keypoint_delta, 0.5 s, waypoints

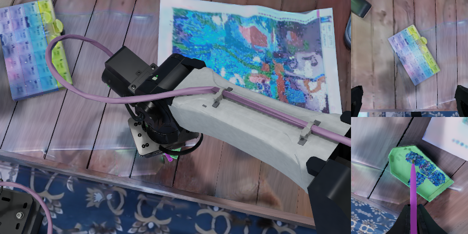R 24 653 182, -1 100 0, 94 1 35, 6. L -280 400 350, 11 89 44, 98 -2 -21, 90. Camera 717, 7 94 33, 100 -8 0

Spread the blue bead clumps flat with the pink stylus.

R493498487505500503496500492 L500500500
